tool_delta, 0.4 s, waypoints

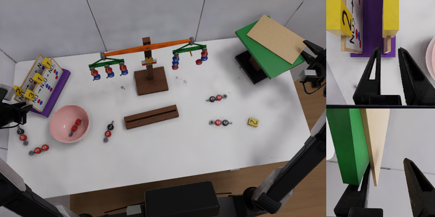R 519 766 498, -55 12 83, -7 -99 10, 39. L -493 817 287, 20 75 63, 95 1 -31, 25. Camera 944, 0 95 32, 100 0 0

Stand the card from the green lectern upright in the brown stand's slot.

R501497508500500500461 L500500500500500500501
